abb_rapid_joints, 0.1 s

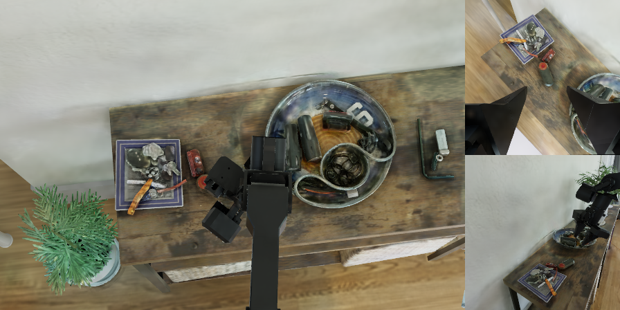R joints -9 114 101 -60 -20 -55, 451 -16 158, 33 28 -90, 74 -67 6, 65. Camera 154 14 1368, 29 -3 -96, -10 -99 0
MoveAbsJ [-9.4,113.9,101.0,-59.6,-19.6,-54.8], vmax, fine, tool0;
g_MoveTo 65.3;

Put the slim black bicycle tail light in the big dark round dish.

MoveAbsJ [-9.4,128.6,115.8,-68.7,-21.3,-69.1], vmax, fine, tool0;
g_MoveTo 65.6;
